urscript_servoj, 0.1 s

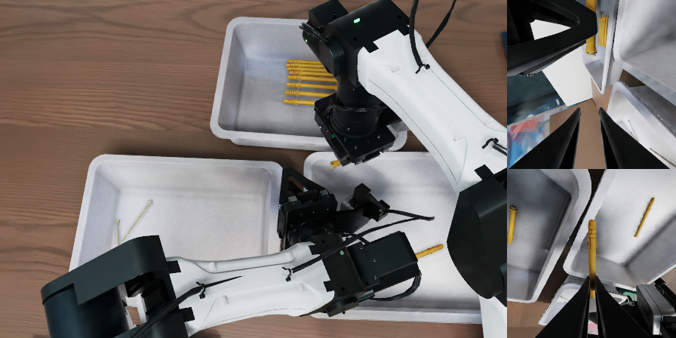R joints 32 121 110 -86 -9 89, 310 -30 150, -17 6 -98, -84 -52 12, 7. L joints -68 99 54 -40 -72 17, 264 49 167, 88 36 -31, -35 7 -93, 26. Camera -5 10 873, 37 12 -92, 8 -99 -10
servoj([0.5631, 2.1044, 1.9111, -1.4940, -0.1497, 1.5594]) # right
rq_move(236) # right
servoj([-1.1789, 1.7259, 0.9482, -0.7017, -1.2594, 0.3038]) # left
rq_move(183) # left

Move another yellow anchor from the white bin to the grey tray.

servoj([0.5902, 2.0305, 1.8349, -1.4161, -0.0380, 1.5922]) # right
rq_move(250) # right
servoj([-1.1860, 1.6073, 0.8258, -0.7580, -1.2146, 0.1994]) # left
rq_move(184) # left
